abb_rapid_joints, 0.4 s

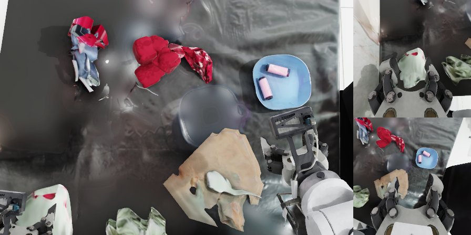R joints -86 -53 79 -128 -57 10 61, 430 -196 169, 70 27 -66, 36 -93 0, 73. L joints 133 -88 -95 -139 83 -4 -39, 272 264 101, 73 -2 -68, -3 -100 0, 65. Camera 224 -12 1129, 23 1 -97, 6 -100 0
T_ROB_R: MoveAbsJ [-86.2,-52.7,79.1,-127.7,-57.0,9.8,61.0], vmax, fine, tool0;
T_ROB_R: g_MoveTo 73.0;
T_ROB_L: MoveAbsJ [133.3,-87.8,-95.2,-138.8,83.3,-4.2,-39.3], vmax, fine, tool0;
T_ROB_L: g_MoveTo 64.9;

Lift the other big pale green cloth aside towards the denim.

T_ROB_R: g_MoveTo 72.3;
T_ROB_L: MoveAbsJ [131.6,-87.5,-95.2,-137.7,83.0,-4.4,-41.7], vmax, fine, tool0;
T_ROB_L: g_MoveTo 105.5;
